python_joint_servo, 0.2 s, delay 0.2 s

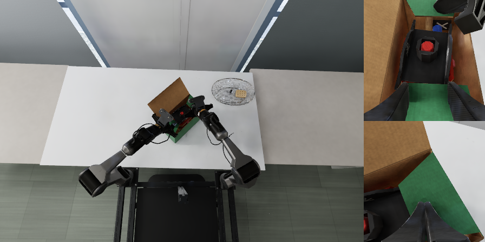R joints 32 91 -72 -5 33 10, 389 -82 229, 62 28 -73, 41 -91 -1, 0. L joints -44 77 -58 -1 28 -3, 291 39 243, 56 -48 -68, -66 -75 -1, 43. Camera 0 0 1108, 32 -2 -95, 3 -100 3
right.servo_j([0.564, 1.588, -1.257, -0.094, 0.583, 0.181])
right.gripper.move(0.000)
left.servo_j([-0.767, 1.340, -1.007, -0.017, 0.482, -0.049])
left.gripper.move(0.043)

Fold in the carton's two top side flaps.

right.servo_j([0.567, 1.547, -1.308, -0.089, 0.670, 0.146])
left.servo_j([-0.756, 1.277, -1.057, -0.033, 0.588, -0.032])
left.gripper.move(0.046)
